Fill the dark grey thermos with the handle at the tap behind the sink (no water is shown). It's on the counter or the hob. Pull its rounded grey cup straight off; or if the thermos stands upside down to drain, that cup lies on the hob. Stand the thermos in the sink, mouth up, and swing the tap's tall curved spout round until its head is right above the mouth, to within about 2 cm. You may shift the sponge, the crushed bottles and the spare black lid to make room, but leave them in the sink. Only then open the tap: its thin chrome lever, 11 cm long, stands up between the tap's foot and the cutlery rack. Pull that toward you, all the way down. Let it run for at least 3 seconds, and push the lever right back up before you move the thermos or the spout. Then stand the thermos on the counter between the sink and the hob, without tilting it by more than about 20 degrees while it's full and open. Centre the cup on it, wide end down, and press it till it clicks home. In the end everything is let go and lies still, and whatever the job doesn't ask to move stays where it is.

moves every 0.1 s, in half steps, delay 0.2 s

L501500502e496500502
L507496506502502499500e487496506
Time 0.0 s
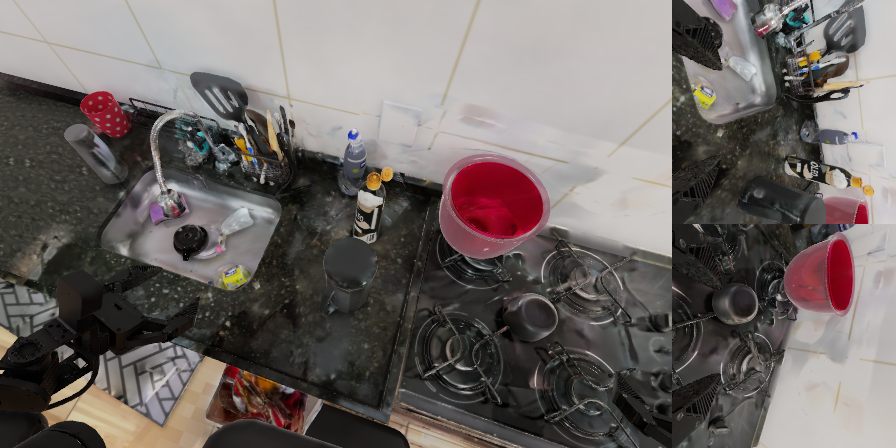C562 R626657269499558581600495505095e559651181 L430658307545557569583503444095e397621180

L516494510503506501500e473492514
L522492514503510501500e460488523
L530488517504512498500e450484531
L535486519504512500500e440478538
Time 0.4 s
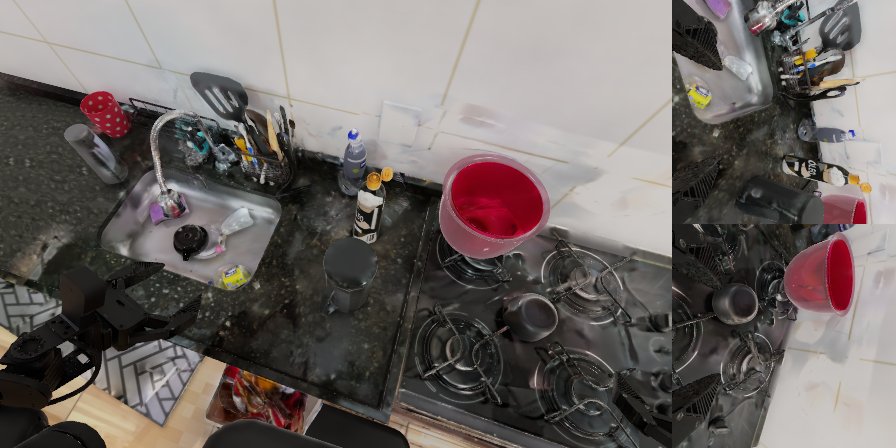C562 R626657269499558581600495505095e559651181 L433657309548556568580504441095e392620183

L542486520504514500500e434472548
L555486519504516498500e429468561
L558490518501516497500e427464572
L565492512498518496500e428458583
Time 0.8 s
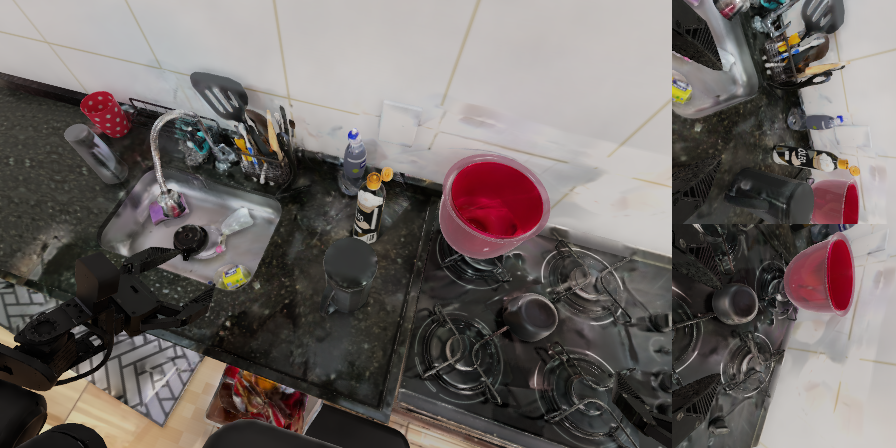C562 R626657269499558581600495505095e559651181 L442653314554552566575505434095e380615193

L566494510497516497500e433454594
L570498505495514498500e439450604
L572504500491514500500e449448615
L573512496487514501500e459446624
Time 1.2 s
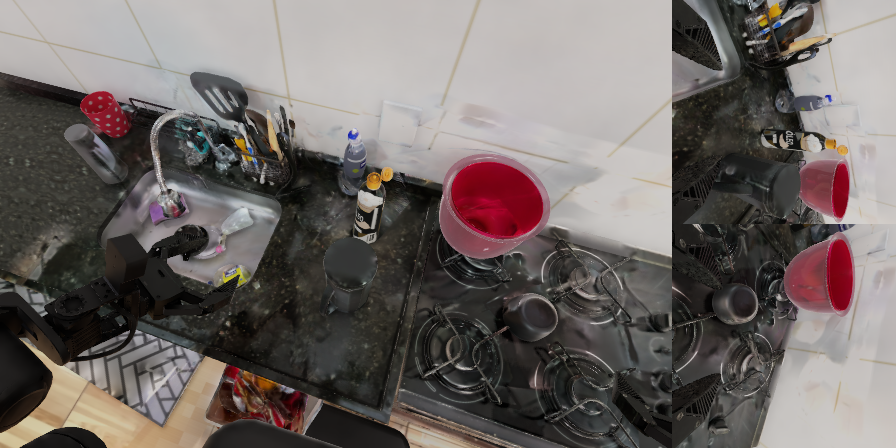C562 R626657269499558581600495505095e559651181 L454651317561551560569503427095e368607208

L571518492486512502500e473446629
L569526487484510503500e487446631
L566534481483508506500e500448632
L561540475481506511500e516450633
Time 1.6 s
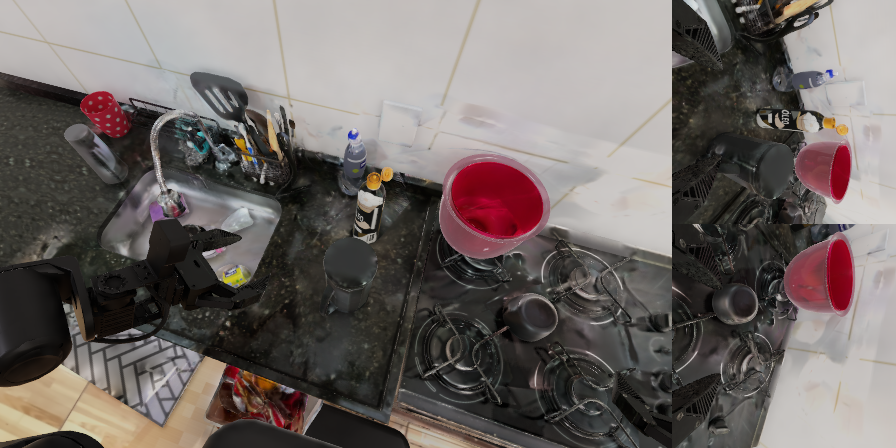C562 R626657269499558581600495505095e559651181 L470653316566557549563495422095e361596236

L555546471480504514500e528454630
L547550468481504517500e541458624
L539554465482502519500e552464615
L533554461483502521500e559470607
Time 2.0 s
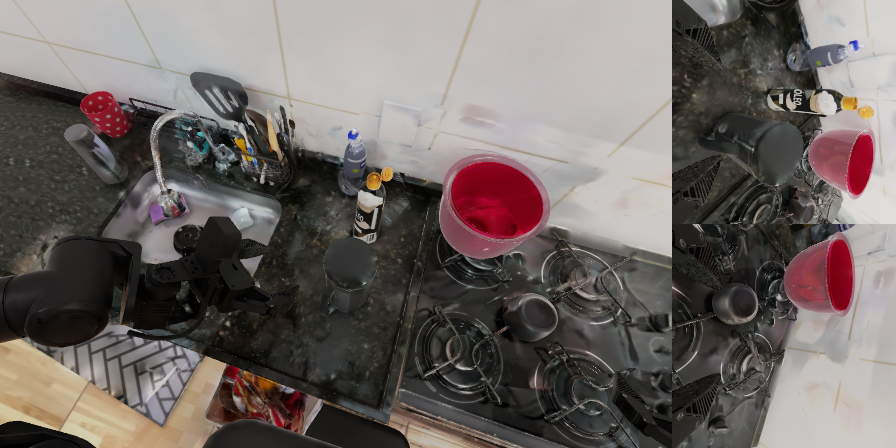C562 R626657269499558581600495505095e559651181 L480660312562567541562490422095e365587259

L523552463485502524500e566472597
L517548466487500524500e570478587
L513546466490500522500e569484576
L506544464493500523500e568488564
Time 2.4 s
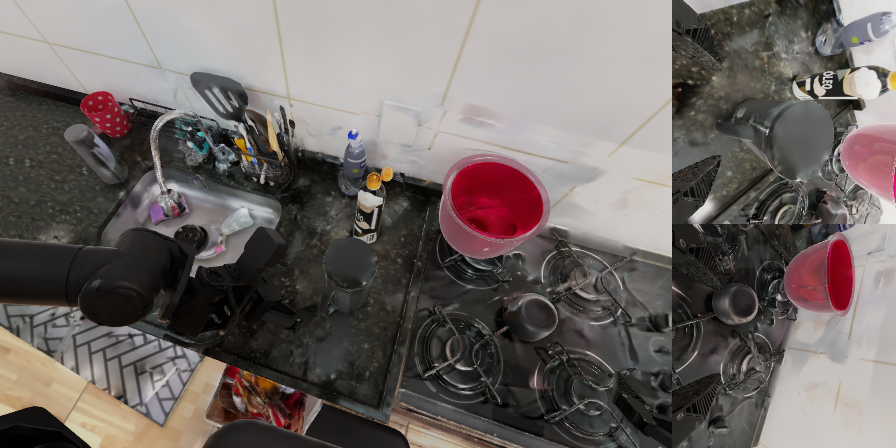C562 R626657269499558581600495505095e559651181 L486671305551580532564491423095e376581280

L500540467493502523500e563492553
L500532471493502519500e555494543
L500522480496500515500e544496530
L497518484499500512500e534498522
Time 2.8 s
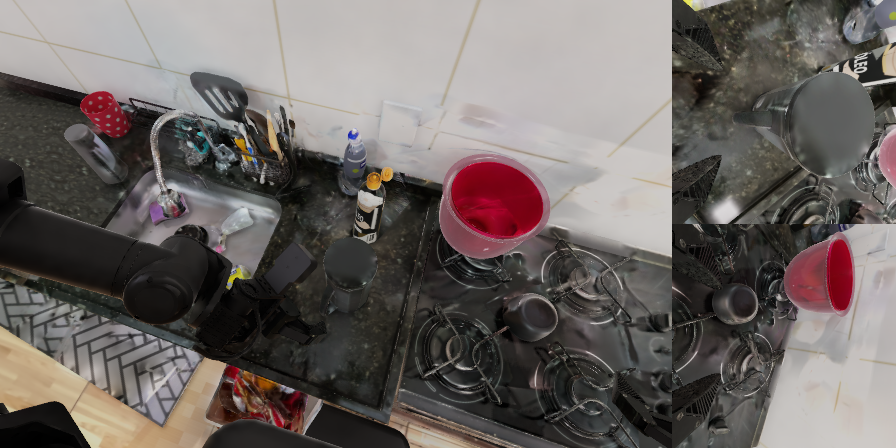C562 R626657269499558581600495505095e559651181 L487679298537589527565496424095e389578292

L500510489499500507500e521498512
L498506495e509500505
hold
hold
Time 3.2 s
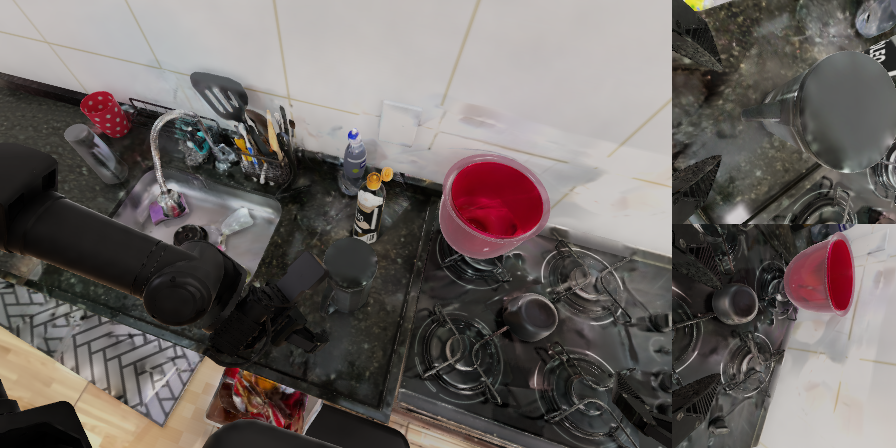C562 R626657269499558581600495505095e559651181 L486682295531591526565500424095e395578296

hold
hold
L507508506502500499460
L515516513502500499460
L517518514501498497460
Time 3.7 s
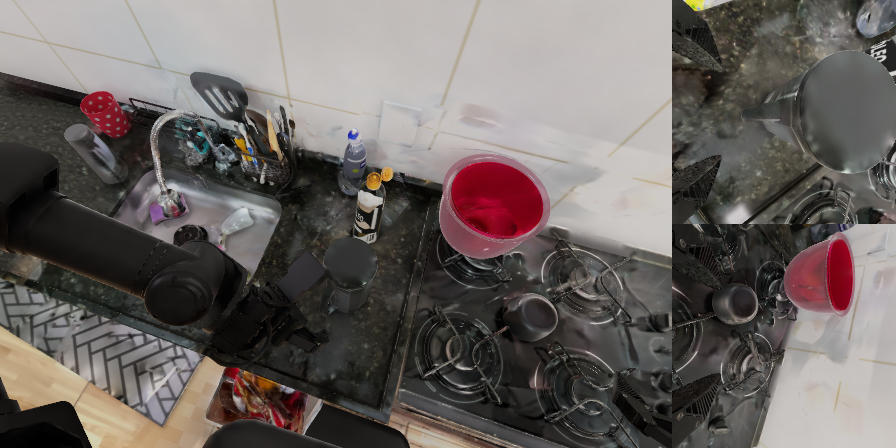C562 R626657269499558581600495505095e559651181 L487682296531591527565500424091e396578297

L517516514501498497475
L514516511502500499490
L514514511
L513512509501500497500
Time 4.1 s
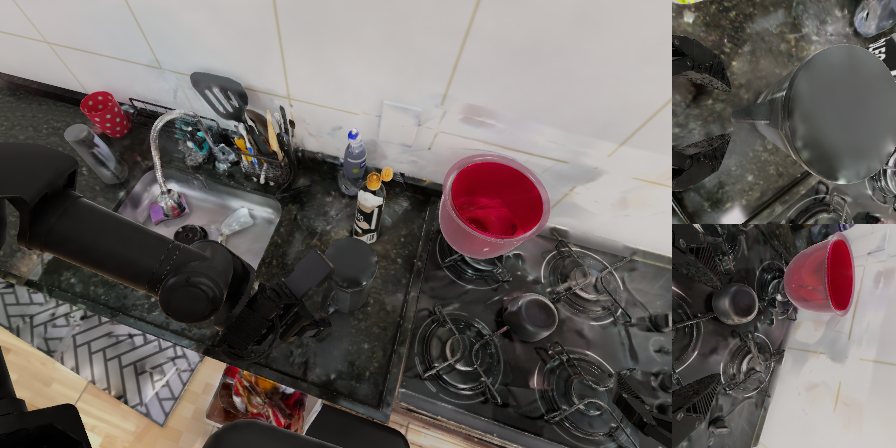C562 R626657269499558581600495505095e559651181 L490686299531591528566501425051e399580298

L513510509
L510510508502498499500
L512508508
L510508507
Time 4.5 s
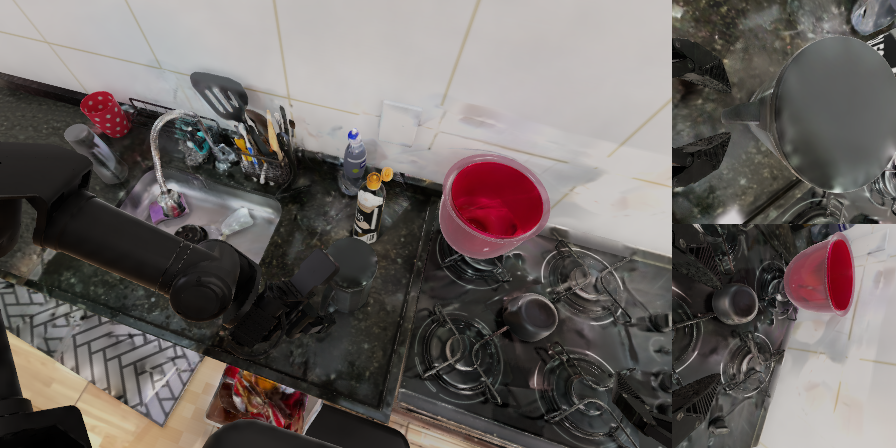C562 R626657269499558581600495505095e559651181 L492688301532590529566501425050e402581300

L507506506
L506506504
L509506505501500497500
L509506505
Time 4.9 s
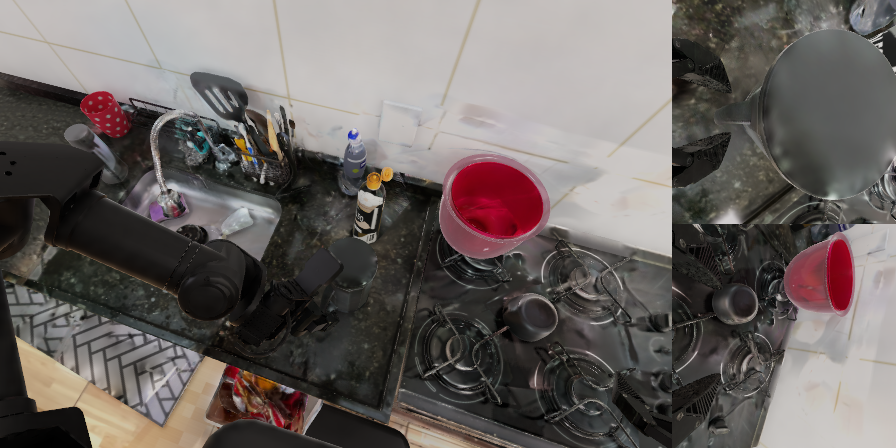C562 R626657269499558581600495505095e559651181 L493689302532590529566501425050e403582300

L506506504
L507506506
L509504505502498499500
L509504505
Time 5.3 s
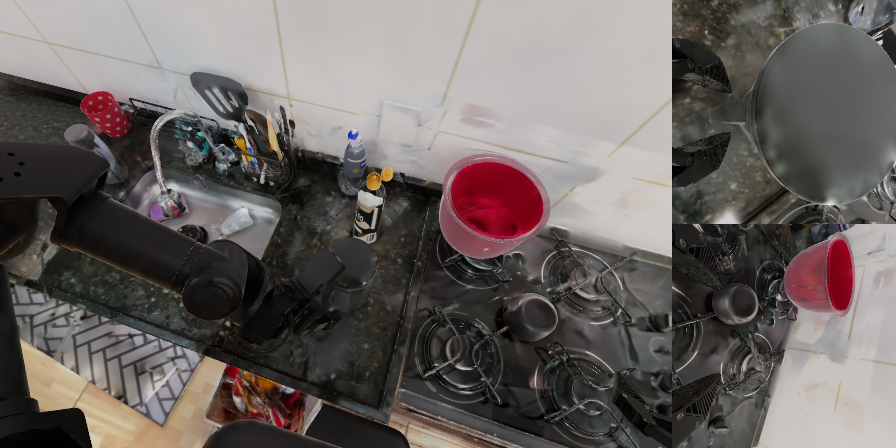C562 R626657269499558581600495505095e559651181 L494690303533590530566501425050e405583301

L508506503
L507506506
L509506505
L507504506
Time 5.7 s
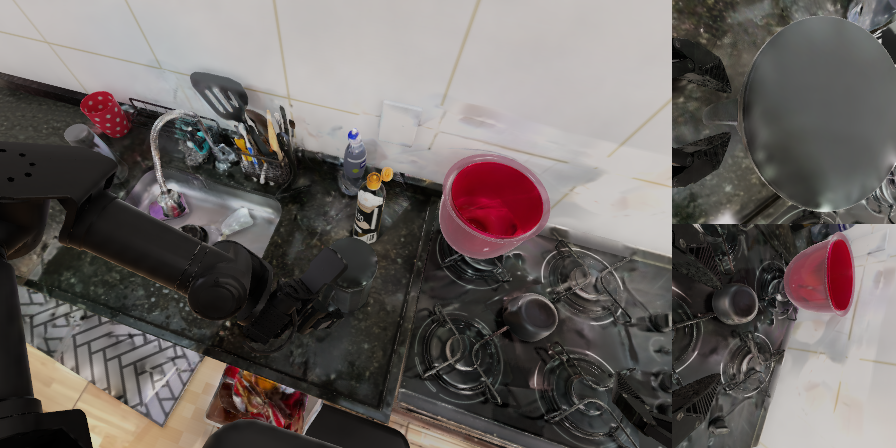C562 R626657269499558581600495505095e559651181 L495691304532590531567501426050e406584301

L505502502
hold
hold
hold
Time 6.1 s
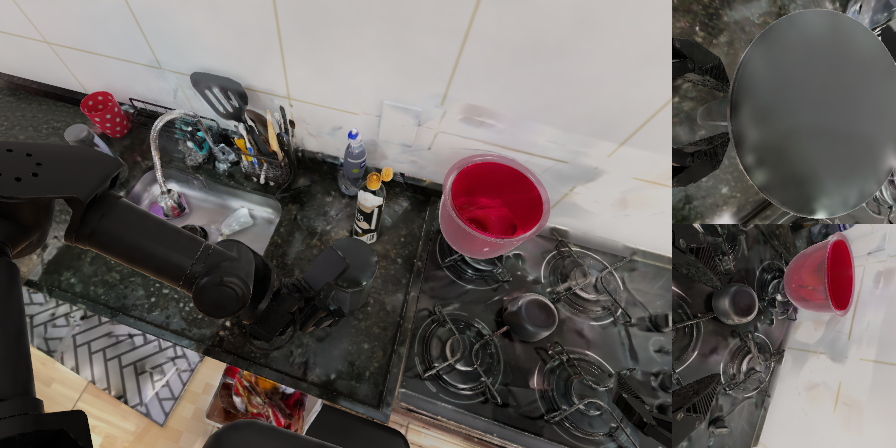C562 R626657269499558581600495505095e559651181 L496692305532589531567501426050e407584302

hold
L500500500501500497460
L500500500501500497460
L497502497500500500460
L497498499501500502476
L497498503501500502476
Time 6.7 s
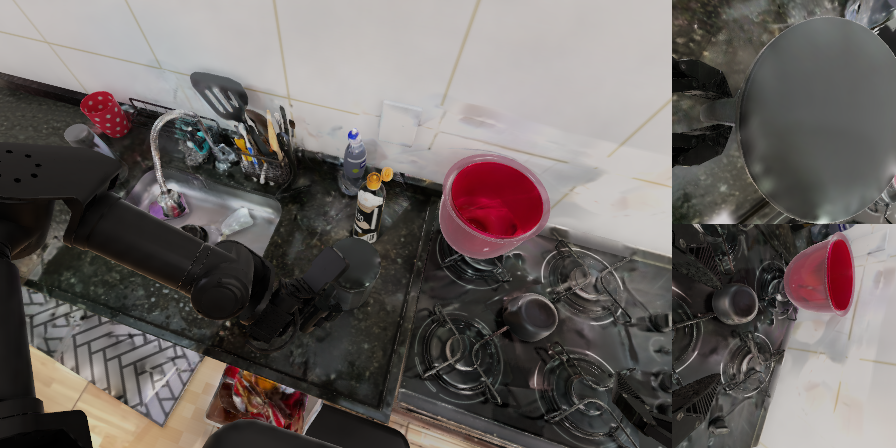C562 R626657269499558581600495505095e559651181 L497692304534589531567501426024e407584302

L499498503500500500476
hold
hold
hold
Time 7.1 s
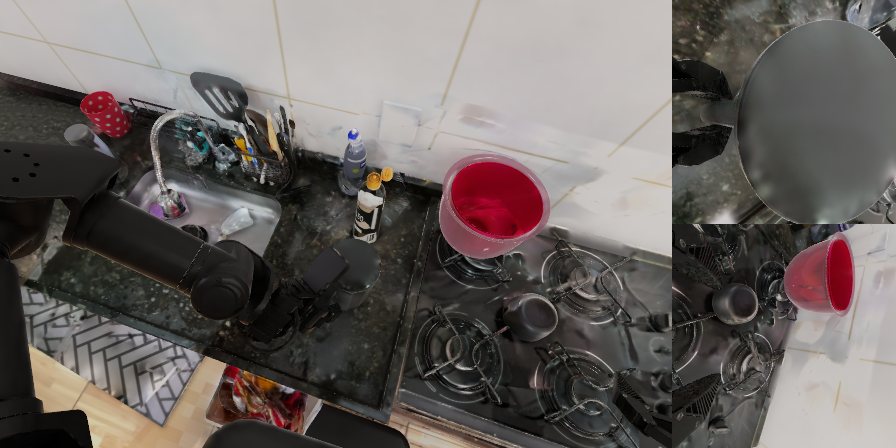C562 R626657269499558581600495505095e559651181 L496692304533589531567501426024e406584302

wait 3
L500486500
L500474500
L503466501
L505474502
L505474502
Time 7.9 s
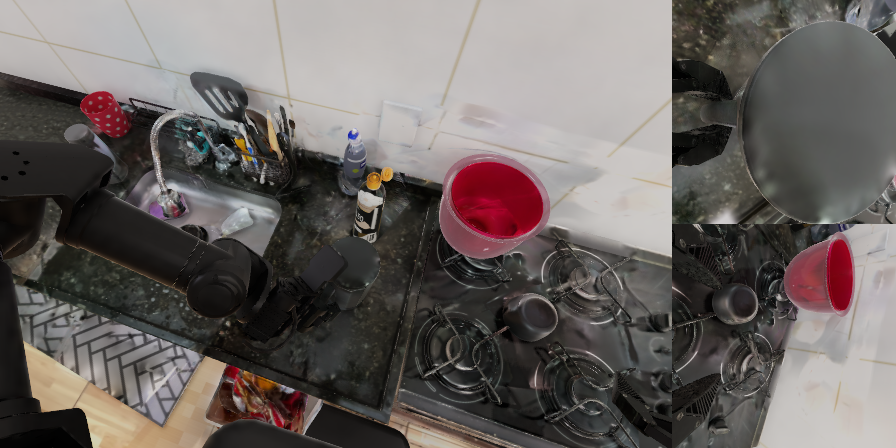C562 R626657269499558581600495505095e559651181 L496688304533589531567501426024e405582301

L504472498
L507464501
L505464502
L505464502
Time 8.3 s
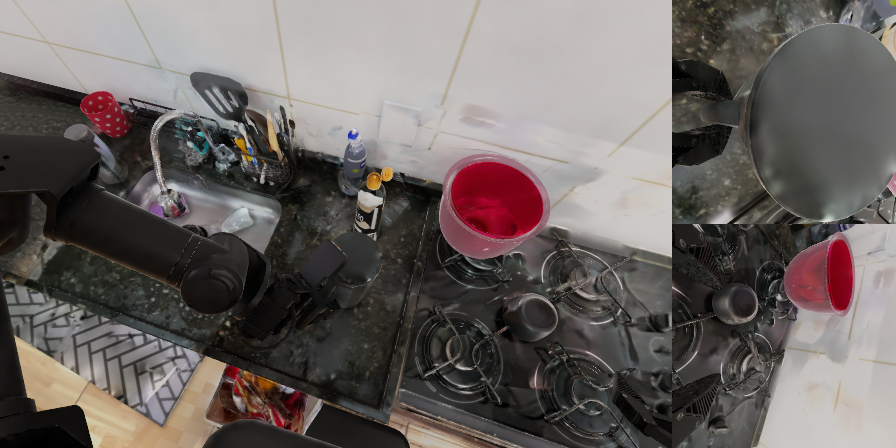C562 R626657269499558581600495505095e559651181 L496684304533590530567501426024e404579301

L504466500
L504466500
L504478500
L505490502
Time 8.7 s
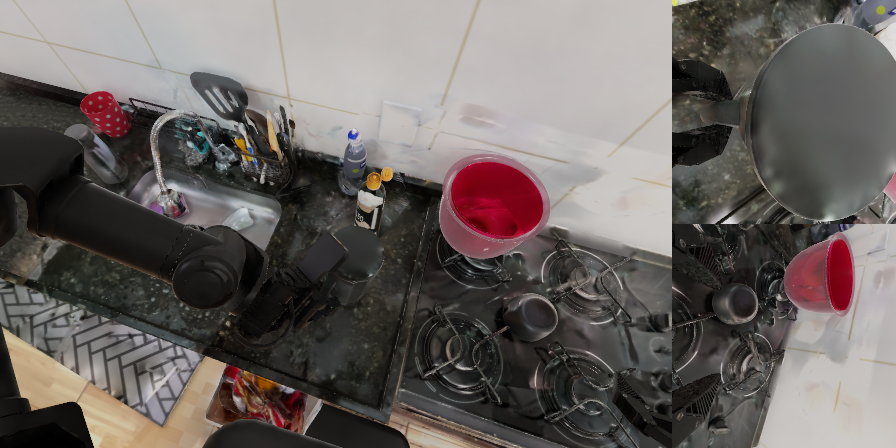C562 R626657269499558581600495505095e559651181 L496678304533589530567501426024e402576300

L504496498
L504496498
L504496498
L504496498
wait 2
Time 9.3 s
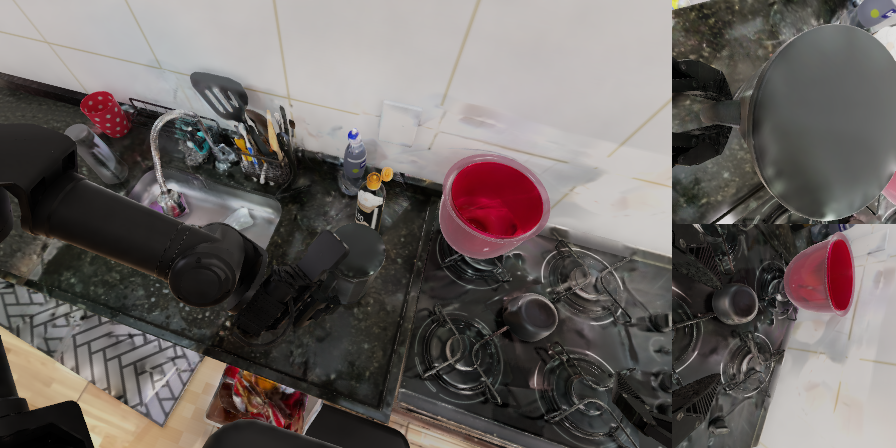C562 R626657269499558581600495505095e559651181 L496677304533589531567501426024e402576300

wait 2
L502500499e503500501
L505502498497500497490e500500500
L508504494493502494490e495502498
L510504493490502492490e491502495
L512504492487504491490e489502494
L515504489483504488490e486502493
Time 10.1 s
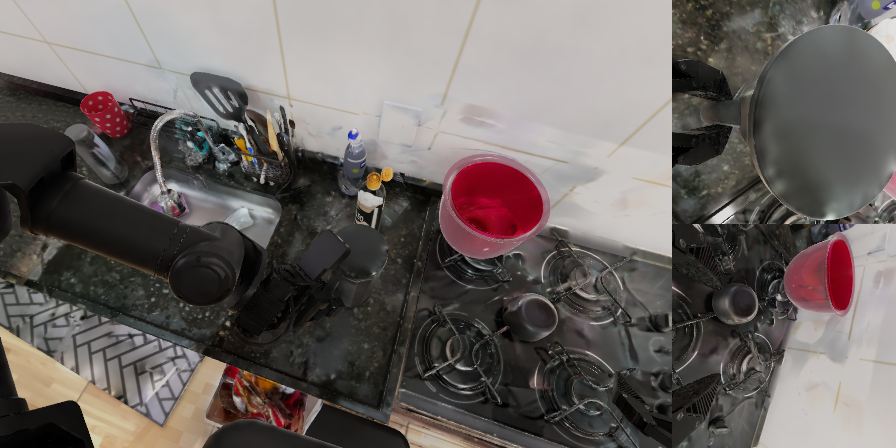C562 R626657269499558581600495505095e559651181 L498676303536589527566496425024e401576299

L517500490482504484490e482502490
L518496487478504481490e480502489
L518492485478504479490e479502488
L517486484475506478490e477504488
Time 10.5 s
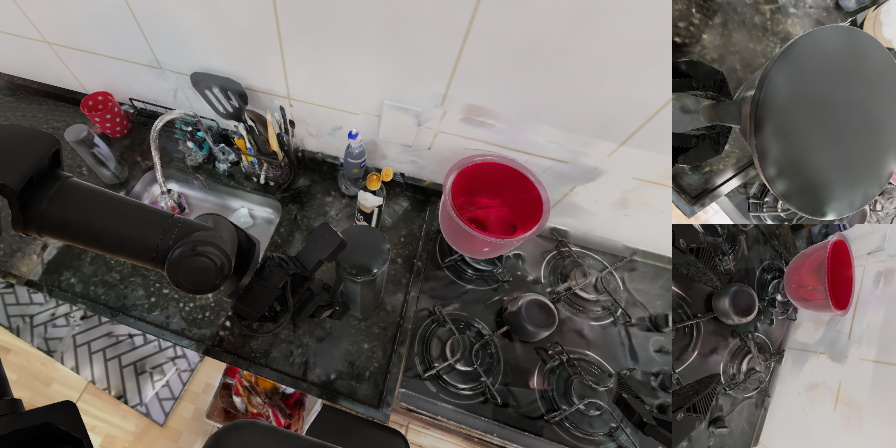C562 R626657269499558581600495505095e559651181 L503676299549587512560476424024e398576298

L516480482474506477490e476504487
L518472485472504473490e476504485
L515464484472506471490e476504485
L509456487472506471490e475506483
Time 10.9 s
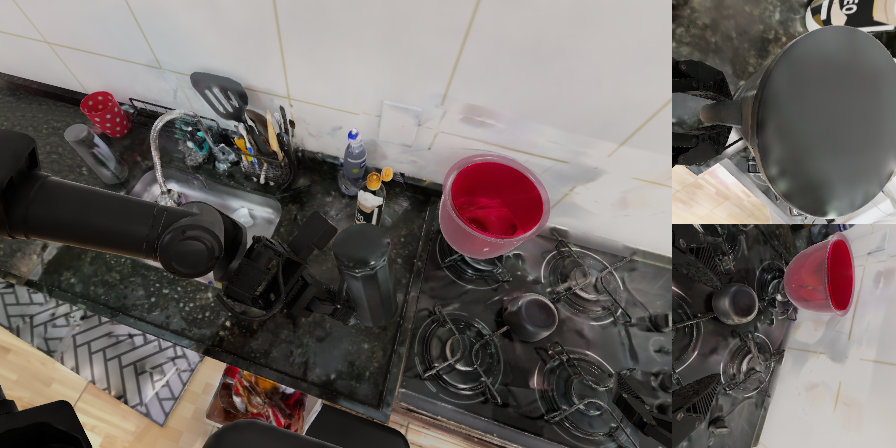C562 R626657269499558581600495505095e559651181 L508671294564577493550452428024e393576295

L507446490471504469490e474504481
L503438492472504467490e474504481
L496434495472504467490e474504481
L488428499472504467490e476506480
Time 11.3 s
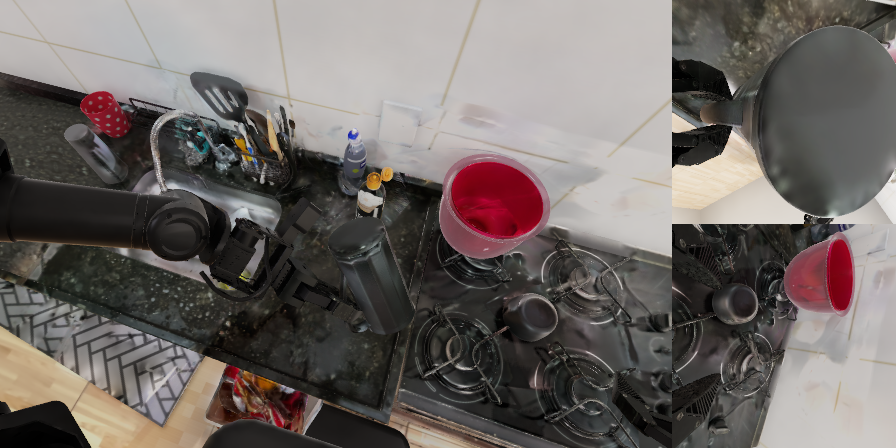C562 R626657269499558581600495505095e559651181 L510659290579556475532428439024e389577292

L484422503474502466490e476506480
L479418507474502466490e476504480
L471418509475502465490e478506481
L466420513476502467490e480506480
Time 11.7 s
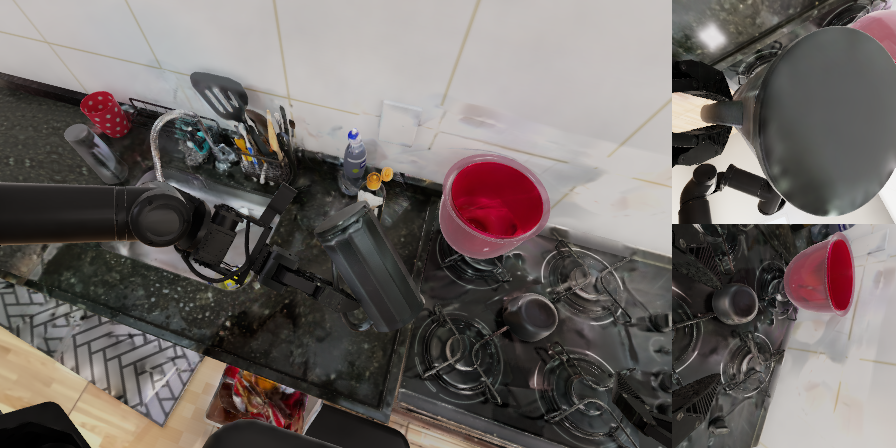C562 R626657269499558581600495505095e559651181 L507643289588529463510412453024e384578288

L463424515479502468490e481506482
L462424517480500470490e484506483
L459430516483500472490e484504483
L460436518484500474490e486504484
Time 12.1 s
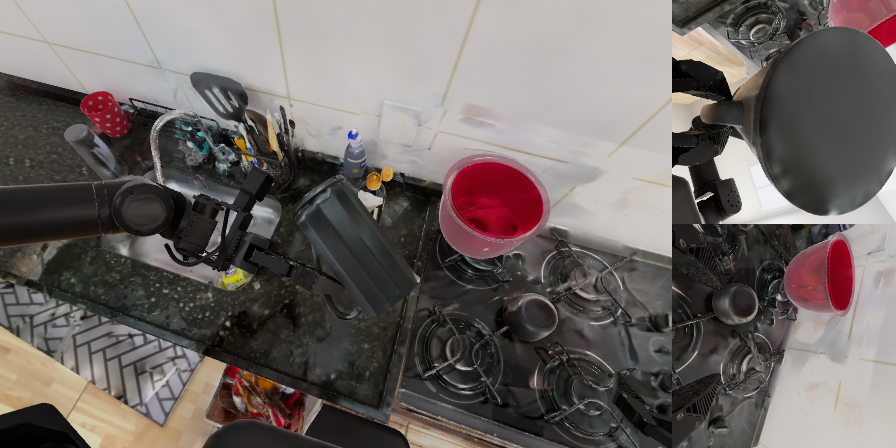C562 R626657269499558581600495505095e559651181 L500626291591502459487406467024e380579284

L462444517485500476490e488504488
L465454516488500479490e491504489
L470464511490498483490e491504491
L477474508492498488490e492502493
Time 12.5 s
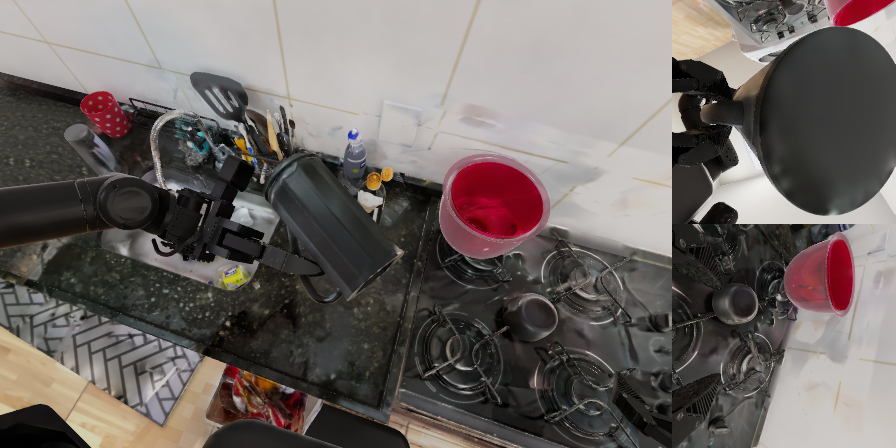C562 R626657269499558581600495505095e559651181 L493614294589482459471407476024e378580282

L485484507495500494490e496502495
L494490505e499502498
L497496503
hold
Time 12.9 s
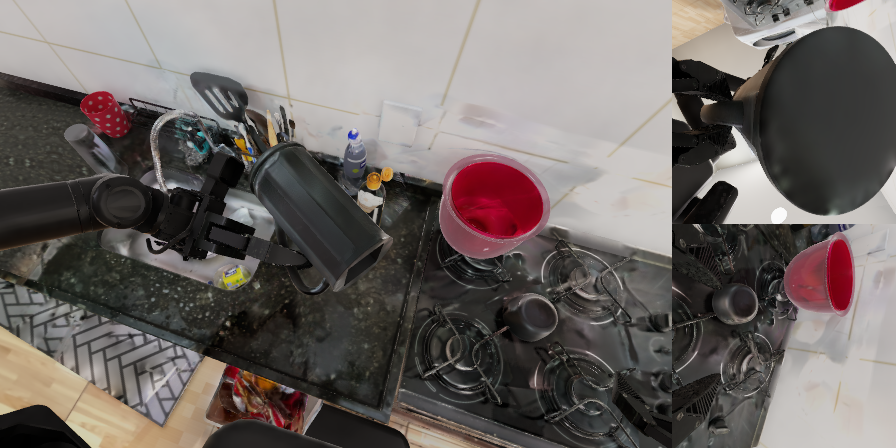C562 R626657269499558581600495505095e559651181 L490611295588477459466408479024e377580281

hold
hold
hold
hold
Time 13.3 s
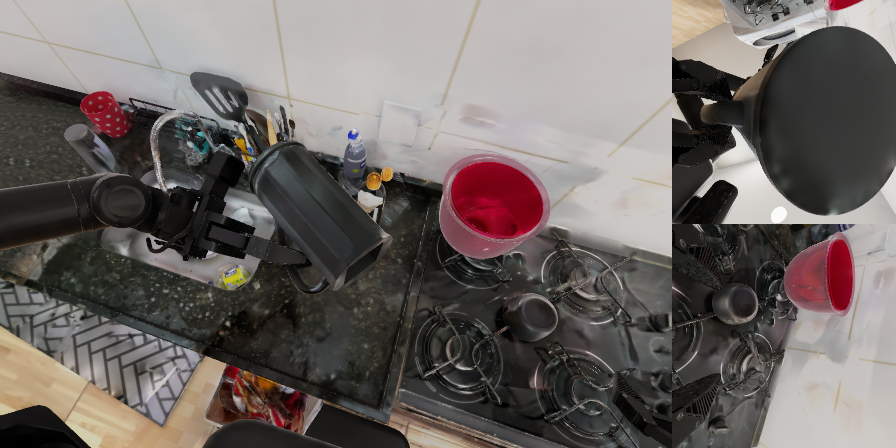C562 R626657269499558581600495505095e559651181 L490611295588477459466408479024e377580281

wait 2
R502496504501498497500e502500499
R503486516501494487500e508498499
R505470535501488473500e518494496
R500452557502482462500e527492497
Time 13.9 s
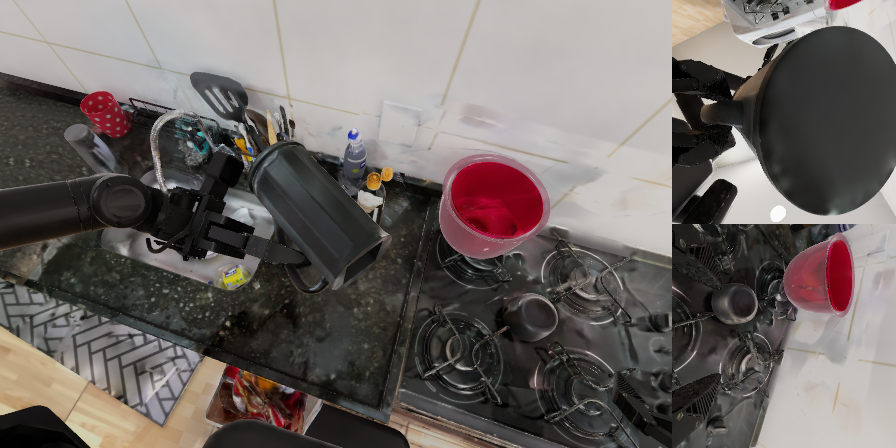C562 R626656271500558581599492506095e561650181 L490611295588476460466408479024e377580281

R492436574505476454500e535488495
R474420588510468445500e541486494
R451406601515464441500e545482493
R421398608520458438500e549478491
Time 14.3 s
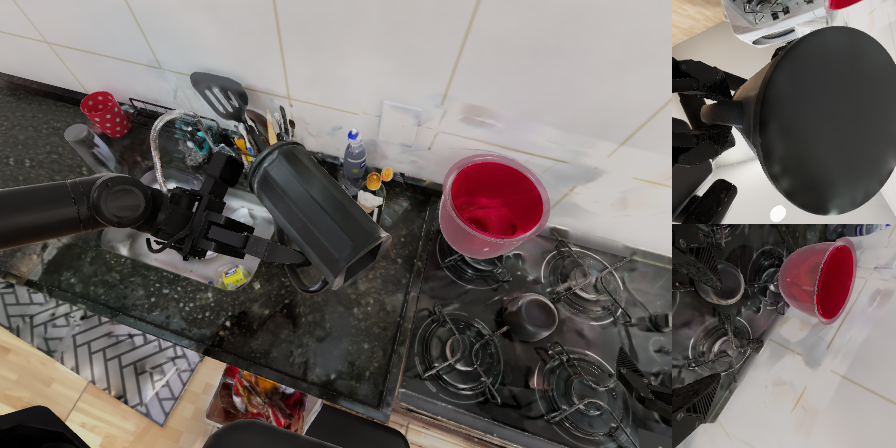C562 R625643285505553584589459520095e566648180 L490611295588476460466408479024e377580281

R387392608527452437500e551476492
R352394595530448440500e551472492
R318402578533444448500e551470492
R291412553535438456500e552468494
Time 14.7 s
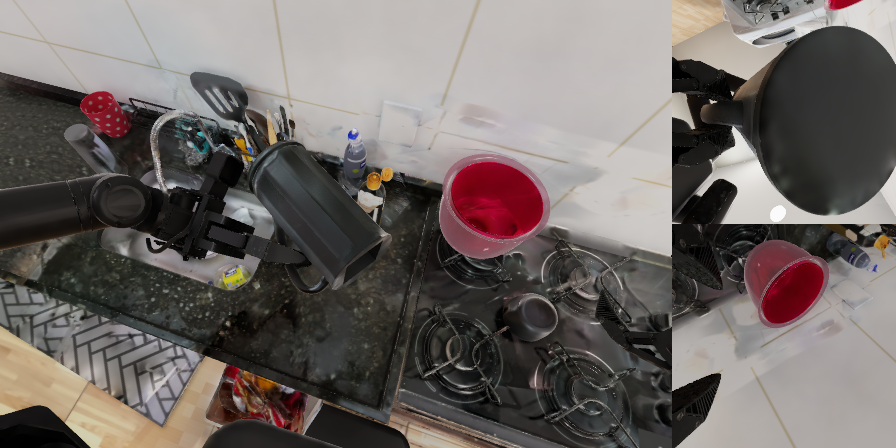C562 R608624304499537593559425530095e574644179 L490611295588476460466408479024e377580281

R275428521534436463500e549466496
R270440487535436471500e546466495
R276454456533436481500e541466494
R297472434526440488500e537468494
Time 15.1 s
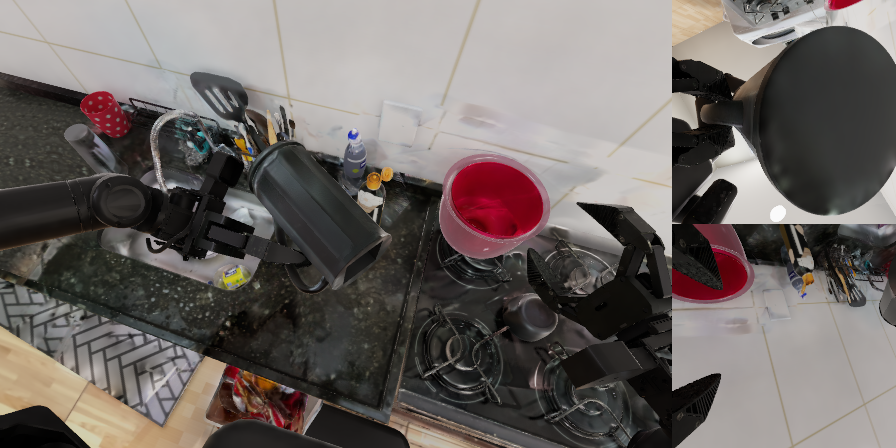C562 R560603312462513591517404521095e585637178 L490611295588476460466408479024e377580281

R323480420521446493500e533470496
R353484413517452499500e529472496
R389490419513460501500e523478496
R422496434507470501500e516484497
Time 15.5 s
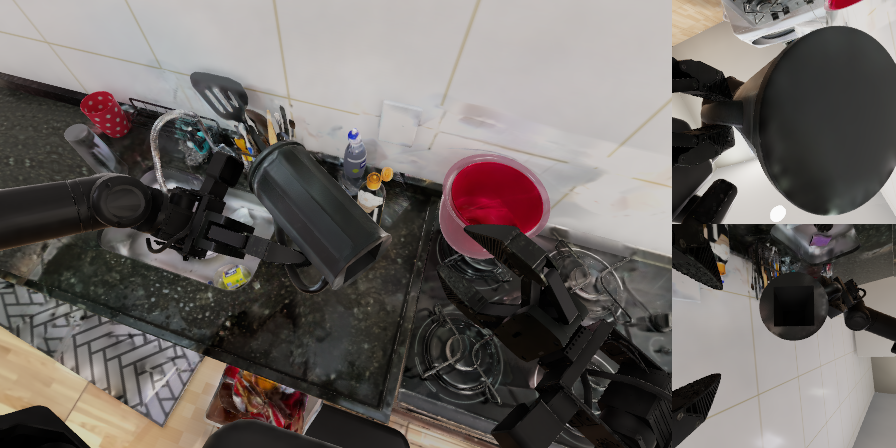C562 R523597297430501571507401508095e591632177 L490611295588476460466408479024e377580281

R455498459503482501500e510490498
R481500482501492502500e504496498
R496500495
hold
